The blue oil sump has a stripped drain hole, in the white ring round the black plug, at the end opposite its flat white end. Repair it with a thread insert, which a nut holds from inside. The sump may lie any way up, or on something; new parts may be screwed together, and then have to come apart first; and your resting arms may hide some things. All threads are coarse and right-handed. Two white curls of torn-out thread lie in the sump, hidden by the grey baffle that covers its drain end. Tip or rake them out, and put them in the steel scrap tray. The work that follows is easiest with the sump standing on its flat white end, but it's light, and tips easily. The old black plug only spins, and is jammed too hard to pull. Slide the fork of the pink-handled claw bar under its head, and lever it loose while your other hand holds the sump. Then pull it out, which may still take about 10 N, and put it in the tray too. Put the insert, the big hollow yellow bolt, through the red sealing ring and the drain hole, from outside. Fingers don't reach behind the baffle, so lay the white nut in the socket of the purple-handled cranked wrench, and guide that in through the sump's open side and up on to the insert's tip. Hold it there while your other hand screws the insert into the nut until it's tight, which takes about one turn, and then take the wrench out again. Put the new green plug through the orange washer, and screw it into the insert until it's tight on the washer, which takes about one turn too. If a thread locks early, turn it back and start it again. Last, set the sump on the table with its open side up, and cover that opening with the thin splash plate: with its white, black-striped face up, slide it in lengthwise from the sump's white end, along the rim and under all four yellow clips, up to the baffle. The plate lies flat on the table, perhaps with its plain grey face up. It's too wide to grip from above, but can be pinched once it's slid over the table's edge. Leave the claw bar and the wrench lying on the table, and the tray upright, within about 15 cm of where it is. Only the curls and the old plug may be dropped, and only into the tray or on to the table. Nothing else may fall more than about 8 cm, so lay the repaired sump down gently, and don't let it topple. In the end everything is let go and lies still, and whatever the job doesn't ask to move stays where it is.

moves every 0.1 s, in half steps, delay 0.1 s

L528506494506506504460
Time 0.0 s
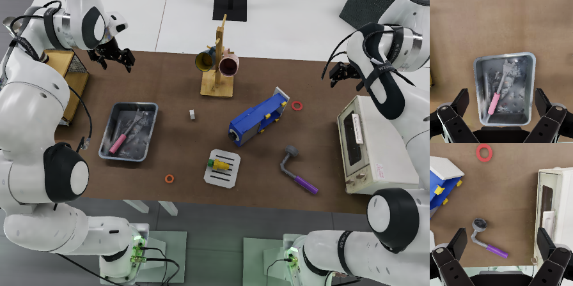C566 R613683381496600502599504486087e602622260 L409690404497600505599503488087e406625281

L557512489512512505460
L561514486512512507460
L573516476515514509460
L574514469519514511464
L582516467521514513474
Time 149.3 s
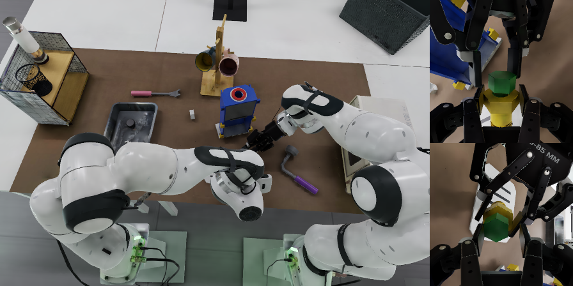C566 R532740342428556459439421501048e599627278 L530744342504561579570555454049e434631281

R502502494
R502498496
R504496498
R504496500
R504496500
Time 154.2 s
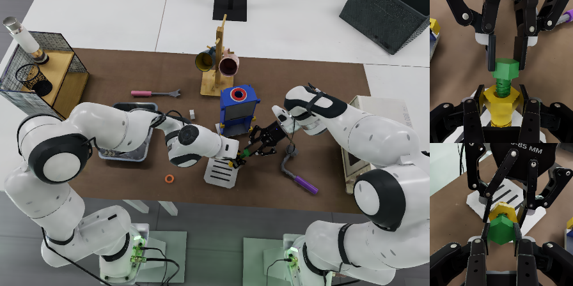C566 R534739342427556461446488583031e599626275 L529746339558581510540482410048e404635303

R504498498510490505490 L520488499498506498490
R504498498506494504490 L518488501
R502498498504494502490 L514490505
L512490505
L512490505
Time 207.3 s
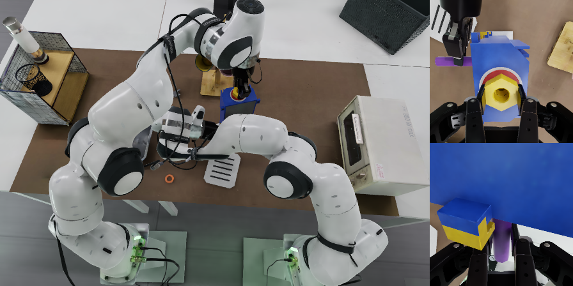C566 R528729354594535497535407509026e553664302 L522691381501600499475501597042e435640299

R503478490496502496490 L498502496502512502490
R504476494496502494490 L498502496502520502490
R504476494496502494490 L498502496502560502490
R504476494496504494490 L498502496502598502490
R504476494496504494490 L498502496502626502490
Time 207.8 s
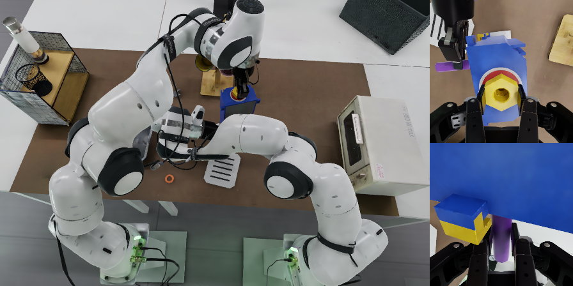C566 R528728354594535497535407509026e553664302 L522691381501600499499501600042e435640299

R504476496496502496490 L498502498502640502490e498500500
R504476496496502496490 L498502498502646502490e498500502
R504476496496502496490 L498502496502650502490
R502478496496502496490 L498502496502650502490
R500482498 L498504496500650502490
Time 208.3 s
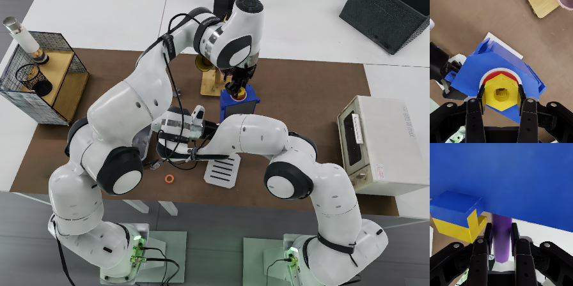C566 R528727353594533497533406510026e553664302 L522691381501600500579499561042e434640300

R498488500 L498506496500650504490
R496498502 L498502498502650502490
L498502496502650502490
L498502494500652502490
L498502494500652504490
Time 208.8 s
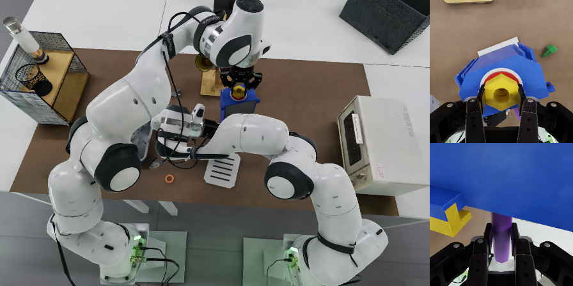C566 R528725353594533496533406511026e553663302 L521691381501600500595499470042e433641302

L500502494502650504490
L500502496502650502490
R498504500 L500502496500650502490
R498504500 L498502494500650502490
R498504500 L500502494500650502490
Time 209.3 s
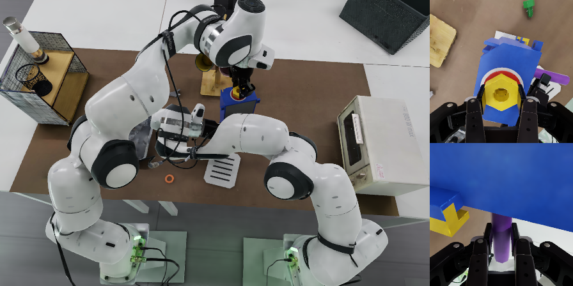C566 R528725353594533496533406510026e553663301 L521691381501600500530499404042e432642304

R498504500 L500502494502650502490
R498504500 L500502494502652502490
R498504500 L500502494502652502490
R498504500 L498502494502652502490
R498506500 L498502494502652504490
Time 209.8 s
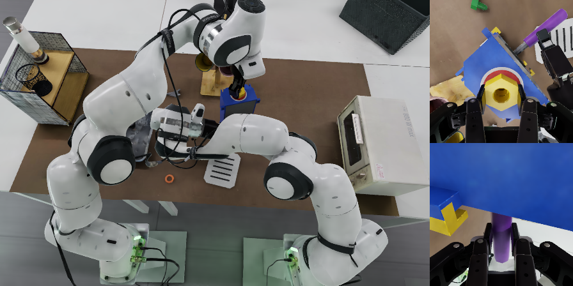C566 R528724353594533496533406510026e552663301 L522691381501600499438500421042e431643306

R498504500 L498502494502652504490e492498502
R500504500 L500502494504650504490e492498500
L500502494504652502490
L500502494504652502490
L500502494504652502490
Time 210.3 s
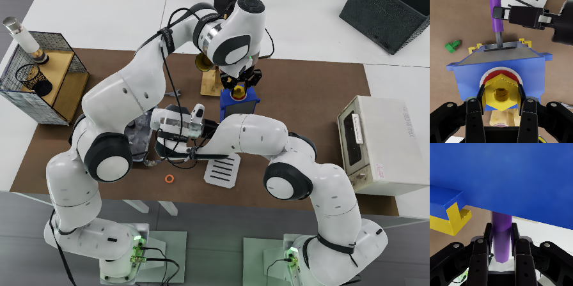C566 R528725353594533496533406510026e552664301 L521691381501600499400501506042e429643307

L500502494504608502490
L500502492504564504490
L500502492504530504490
L500502492504514504490
L500502492504508504490
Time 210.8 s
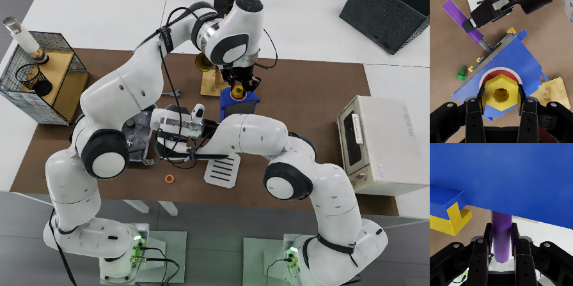C566 R528725353594533496533406510026e552664301 L521691381502600498413502548042e428644309

L500502492504504504490
L500502492504502504490
L500502494
L498502494
L498502494
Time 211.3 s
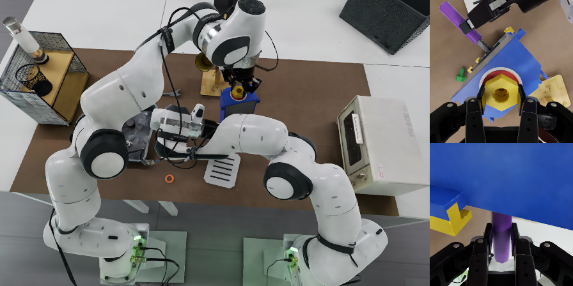C566 R528725353594533496533406510026e552664301 L522691381500600500414500551042e428644309

L498502494
L500502494
L500502494
L500502496
L500502496
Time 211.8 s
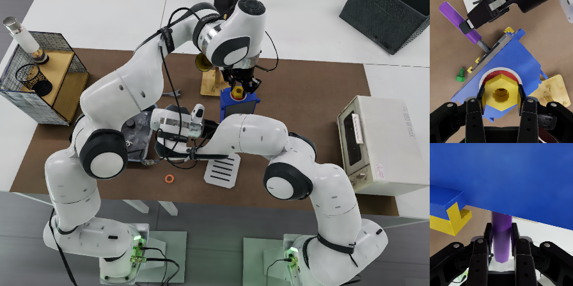C566 R528725353594533496533406511026e552664301 L521691381500600500414500551042e428644309

L500502496
L500502496
R500502502 L500502496500498500532
R500504502 L500502496500498500532
R500506502 L500502496500454500532
R500508502 L500498500500408500525
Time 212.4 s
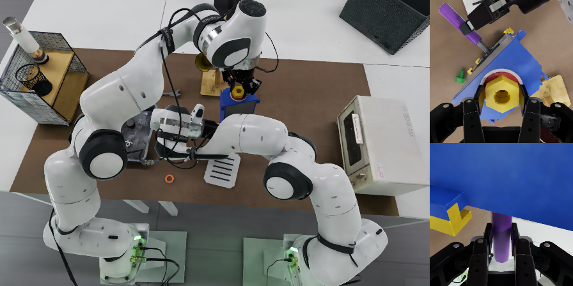C566 R528725353594533496533406511026e552664301 L522692380499600499412500547058e428643308

R500508502 L498490508502372498516
R500508502 L497486512504358500507
R500508502 L499484512504350500500
R500508502 L501482512504348500500
R500508502 L503482512504346500500
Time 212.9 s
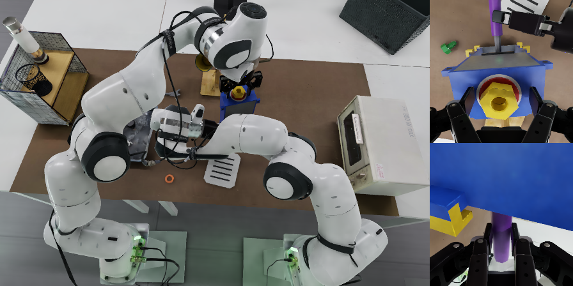C566 R528725353594532496533406511026e552664302 L521694379499600498407498463074e429642307

R500506502 L505482512506346498500
R500506502 L507480512506346498500
R500502500 L507480512504348498500
L507482510504348498500
L507482510504348498500
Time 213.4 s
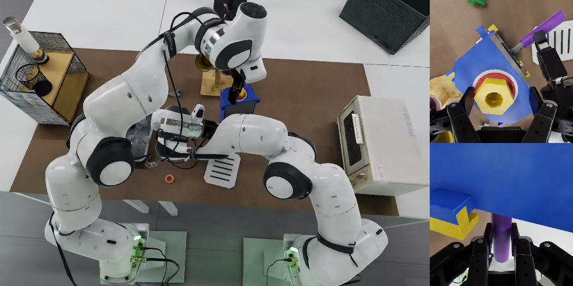C566 R528726353594533496533406511026e552664302 L520693379498600499479498402074e431641304

L509482509504346498500
L511482509504346498500
L513482509504348496500
L513482509504348496500
L513482509504392496500
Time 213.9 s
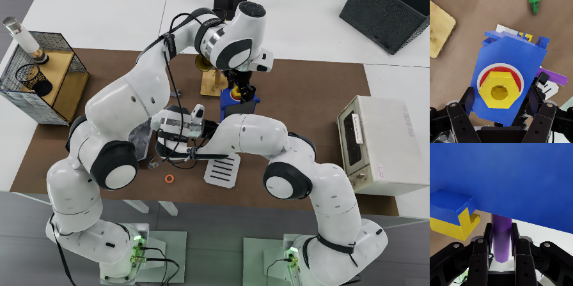C566 R528726353594533496533406511026e552664302 L520693379498600499570500428074e432641302

L512482507504438496500
L512484507504472496500
L514484505504488496500
L514486505502494496500
L514486505
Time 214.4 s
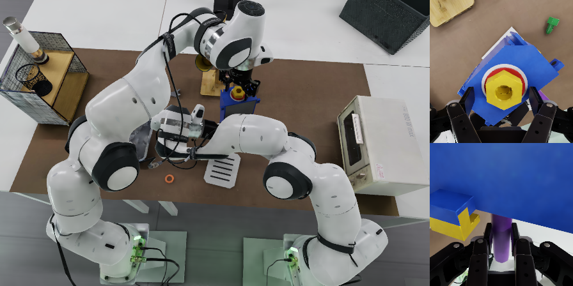C566 R528726353594533496533406511026e552664302 L520693380498600499586501449074e433640301

L512486505
L510488505
L506492506
L504498504
hold
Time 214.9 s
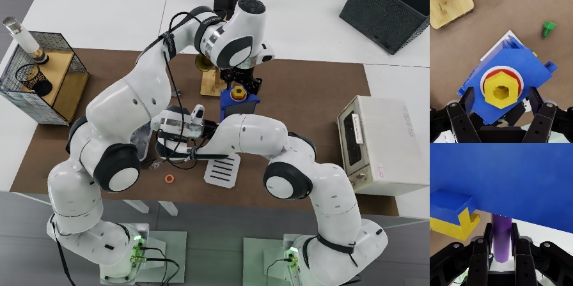C566 R528726353594533496533406510026e552664302 L521691380500600500587500450074e434640301

L502504500
L502506500
L502506500
L502504500
hold
hold
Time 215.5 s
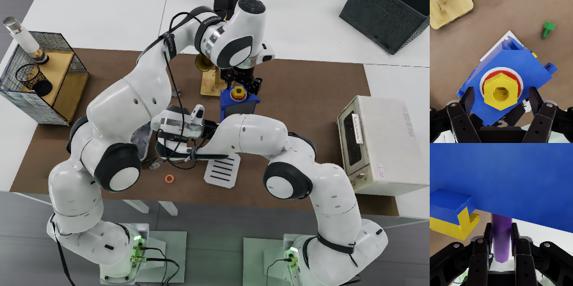C566 R528726353594533496533406510026e552664302 L522691381500600500587500450074e434641301

hold
hold
hold
hold
hold
hold
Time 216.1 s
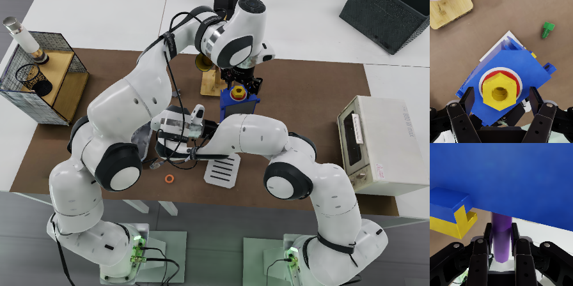C566 R528726353594533496533406510026e552664302 L522691380500600500587500450074e434641302

hold
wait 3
R500498500 L498500502502500500460
R500496500 L498500502502500500460
R500496500 L498500502502500500460
R500494500 L498500502502500500460
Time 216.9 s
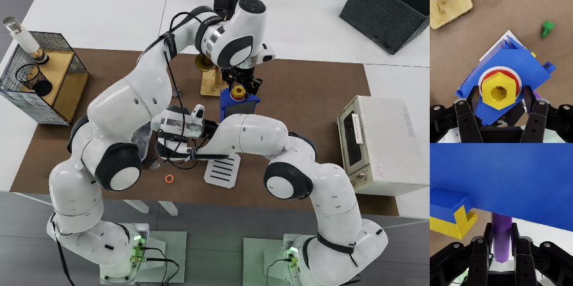C566 R528726353594533496533406510026e552664302 L522691380500600499586500450052e434641302

R500494500 L498500502502526500460
R500494500 L498500502502552500460
R500494500 L498500502502572500460
R500496500 L498502500502580502460
L498502500502584502490
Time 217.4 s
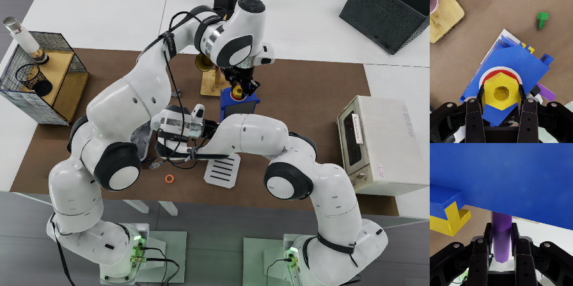C566 R528725353594533496533406510026e553663301 L521691380500600499568499426043e433641302

L500500500502586502490
R498502500 L500500500502586500490
L500500500500588500490
L500500500500588500490
L500498500502588500490
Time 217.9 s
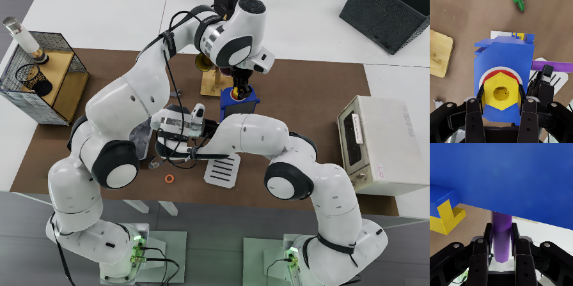C566 R528724353594533496533406510026e553663301 L521691381501600499519499402043e433641303

R498504500 L502498498502588502490
R498504500 L502498498502588502490
R498504500 L502498498502588502490
R498504500 L502498498502588502490
R496504502 L502498496502588500490
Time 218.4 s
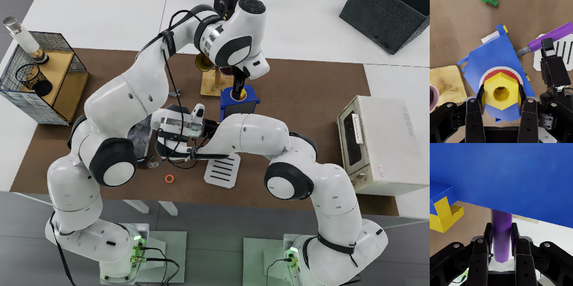C566 R528724353594533496533406510026e553663301 L521691381500600499465500406043e432642304

R496504502 L502498496502590500490
R496504502 L502498496502590502490
R496504502 L502498494502592502490
R500500500 L500500500500500500490
R500500500 L500500500500500500490
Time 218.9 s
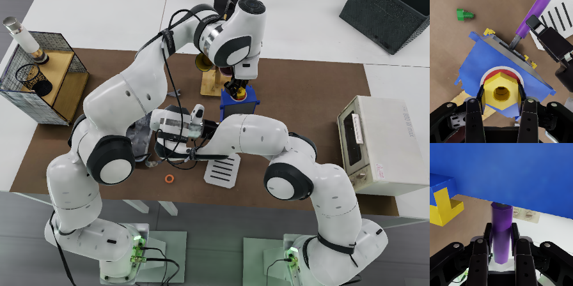C566 R528724352594533496533406511026e552663301 L521691381501600499426500432043e431642306

L500500500500490500490
L500500500500492500490
L500500500500492500490
L500500500500492500490
L500500500500494500490
hold
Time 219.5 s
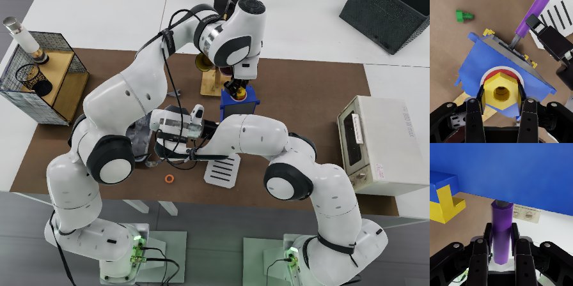C566 R528724352594533496533406511026e552663301 L522692381501600499428500431043e431642306

hold
hold
hold
hold
hold
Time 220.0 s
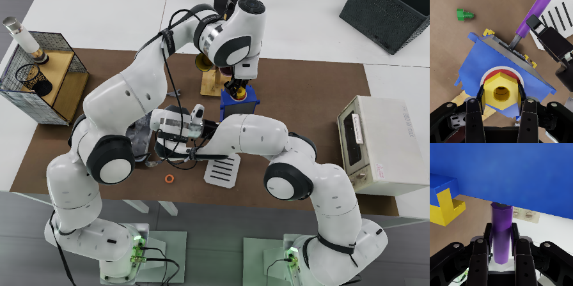C566 R528724352594533496533406511026e552663301 L521692381501600499429500430043e431642306

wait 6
L500500498500514500490
L500500498500526500490
L500500498500540500490
L500500500500500500490
L500500500500500500490
R504500502
hold
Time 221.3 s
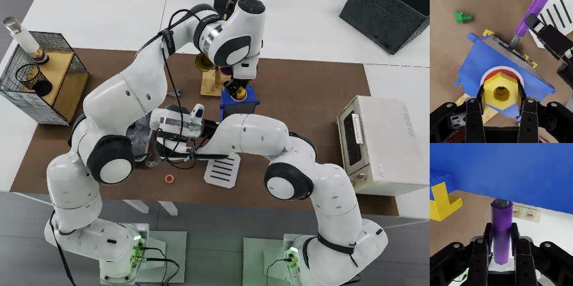C566 R528724352594533495534406510026e552664301 L522692381501600499426500433043e431643306

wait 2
R496502500500504498490
R492504498500508498490
R488510499500512498490
R486516497500514498490
R486524497500512498490
R486530495500508498490
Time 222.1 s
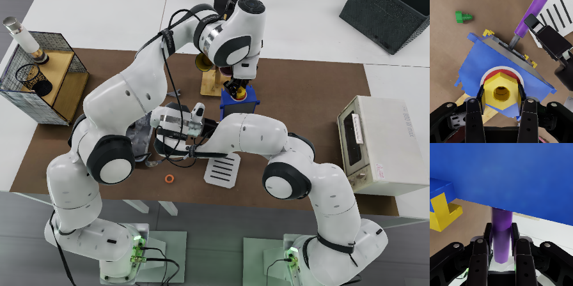C566 R528725353594533492534406509026e552665302 L522692381501600499426500433043e431643306

R488536495
R488540493500502500490
R490544493498500500490
R490548493498498500490
R492554494498496500490
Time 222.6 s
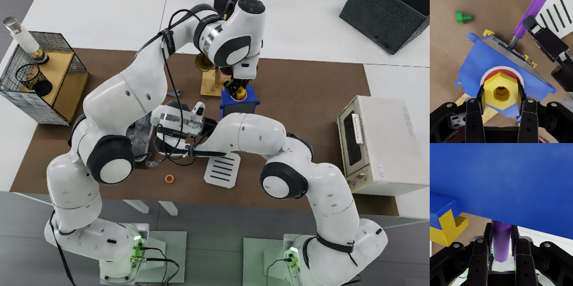C566 R528726353594533491534406507026e551667303 L522692381501600499426500433043e431643306

R492558496500494500490
R494560496500492500490
R496544496
R496524498
R494510500
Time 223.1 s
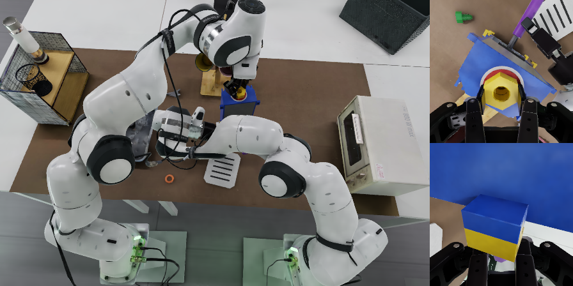C566 R528733353594532492533406510026e551669303 L522692381501600499426500433043e431643306

R494506500
R494504500
R494504500
R494504498
R496500498
